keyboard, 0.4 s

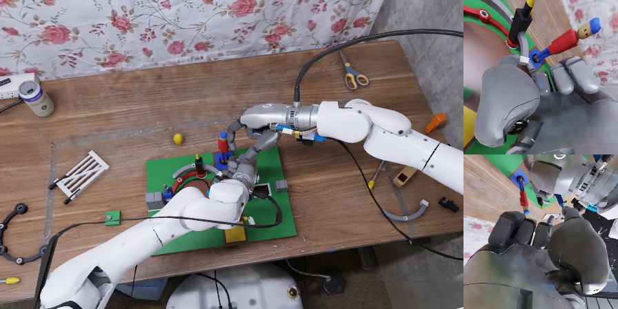R 15 787 406, -36 87 -34, 57 -8 -82, 23, tips -67 -148 224, -63 -180 226, -24 -140 128, -9 -151 127, 10 -155 115. L -34 961 420, -71 50 49, 66 25 71, 16, tips -64 160 206, -64 185 207, -31 151 116, -11 156 108, 6 158 101. Camera 1037, 0 89 45, 100 0 0

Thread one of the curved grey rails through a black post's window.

R> z3 L> a2 f1 q1 x5
